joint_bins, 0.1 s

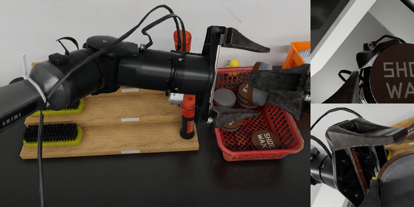R joints 1 61 -38 90 51 -49, 275 -124 284, 58 79 -22, 35 -48 -80, 65. L joints -33 99 -79 -88 54 -27, 281 -109 288, -1 -98 -21, 62 -16 77, 89. Camera 0 34 569, 66 2 -75, -3 -100 -4

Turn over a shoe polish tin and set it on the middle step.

128 128 128 128 128 128 149 128 128 128 128 128 128 226
